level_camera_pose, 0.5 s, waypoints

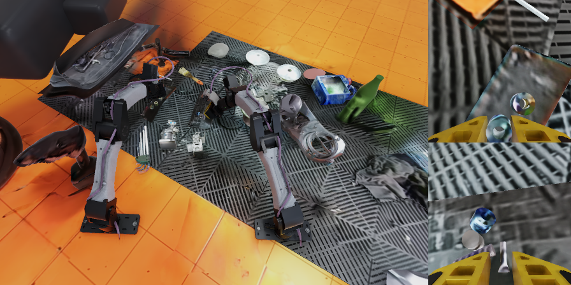R -17 832 700, -75 66 10, 25 15 96, 16. L -258 817 813, 4 77 64, 98 -17 14, 17. Camera 848, 2 84 54, 100 -2 0
R496708425425566510525515596016 L436704453504577564598483514017

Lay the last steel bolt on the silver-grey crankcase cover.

R497709426425566510526515595000 L435705453504577564598483514032
